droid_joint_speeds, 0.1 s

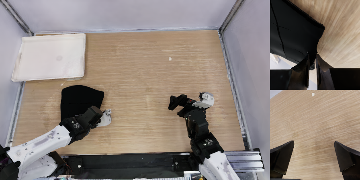R joints 19 34 14 -2 20 34, 263 -255 119, 94 -3 -35, -18 -90 -40, 93. L joints -45 74 32 -27 -25 38, 217 218 32, 50 8 -86, -84 -20 -50, 12. Camera -2 -43 918, 38 0 -93, -3 -100 -1

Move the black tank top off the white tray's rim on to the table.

[0.00, 0.00, 0.00, 0.00, 0.00, 0.00, 0.00, 0.01, 0.01, -0.02, 0.08, 0.08, -0.01, 0.51]
